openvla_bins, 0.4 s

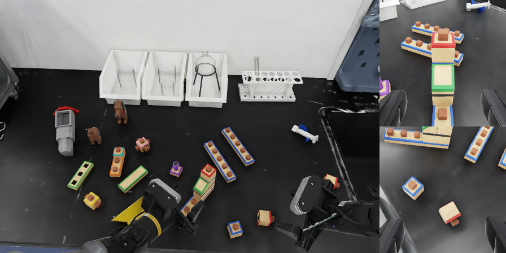R 225 190 619, -48 18 86, 54 -72 44, 68. L -7 181 712, 59 -30 74, 77 48 -42, 65. Camera 766, 0 -65 -76

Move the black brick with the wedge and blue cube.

125 126 130 126 122 123 162 130 133 135 125 127 131 167
